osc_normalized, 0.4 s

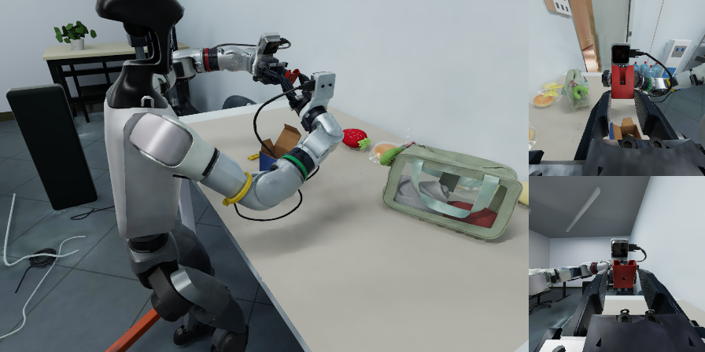R 330 2 313, -5 84 54, 100 7 -1, 43. L 329 28 302, 6 -99 -11, -100 -6 2, 29. Camera -60 -638 483, 38 77 -50, 90 -45 0

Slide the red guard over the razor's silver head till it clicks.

[0.008, -0.011, 0.010, 0.015, 0.003, -0.009, 1.00, -0.005, 0.000, -0.001, 0.001, 0.005, -0.003, 0.99]
